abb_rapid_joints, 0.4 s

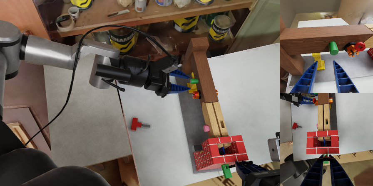R joints -66 -91 49 -121 72 -58 89, 365 -157 205, 23 49 -84, 75 -64 -16, 14. L joints -46 68 -64 -101 22 0 42, 500 102 95, 62 -68 -38, -73 -69 4, 37. Camera 152 -21 775, 29 28 -91, 69 -72 0
T_ROB_R: MoveAbsJ [-65.8,-91.4,49.1,-121.3,71.6,-58.1,89.0], vmax, fine, tool0;
T_ROB_R: g_MoveTo 13.8;
T_ROB_L: MoveAbsJ [-46.3,68.1,-64.3,-100.6,21.5,0.3,42.2], vmax, fine, tool0;
T_ROB_L: g_MoveTo 36.9;

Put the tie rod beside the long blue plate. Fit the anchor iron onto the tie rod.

T_ROB_R: MoveAbsJ [-66.8,-91.2,49.5,-122.3,72.8,-58.2,90.7], vmax, fine, tool0;
T_ROB_R: g_MoveTo 0.0;
T_ROB_L: MoveAbsJ [-39.9,61.8,-55.3,-99.1,17.6,8.3,44.8], vmax, fine, tool0;
T_ROB_L: g_MoveTo 37.7;
